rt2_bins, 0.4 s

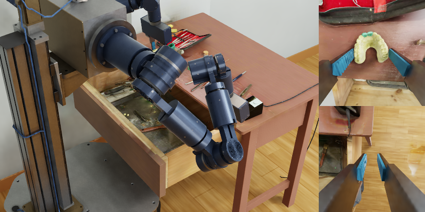R 387 -424 83, 30 2 -95, -1 -100 -2, 21. L 589 204 19, 13 0 -99, 0 -100 0, 67. Base. Camera -698 -1294 1185, 52 61 -60, 76 -65 0

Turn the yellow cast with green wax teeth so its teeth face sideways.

0 128 129 128 129 128 128 200 127 129 132 128 129 110 181 128 128 128
